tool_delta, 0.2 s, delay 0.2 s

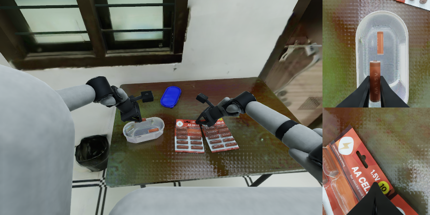R 174 598 484, -61 78 15, 56 30 77, 0. L -95 515 433, 40 91 11, 25 0 -97, 13. Base. Camera 613, 0 72 70, 100 0 0

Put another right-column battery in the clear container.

L481495527500493499487 B500500500
